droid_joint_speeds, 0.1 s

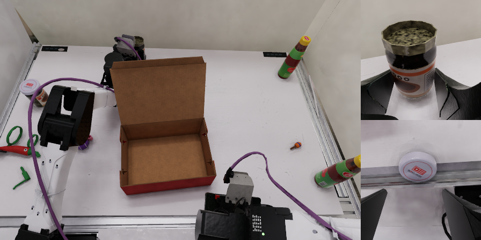R joints 81 65 38 -57 23 86, 61 -139 50, 40 1 -92, -9 -99 -5, 86. L joints -13 152 103 48 2 0, 685 144 56, 97 -25 -1, -25 -97 0, 60. Camera -1 5 702, 51 -4 -86, -2 -100 4

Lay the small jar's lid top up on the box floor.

[0.04, -0.03, -0.02, 0.01, 0.01, 0.02, 0.03, 0.00, 0.00, 0.00, 0.00, 0.00, 0.00, 0.79]
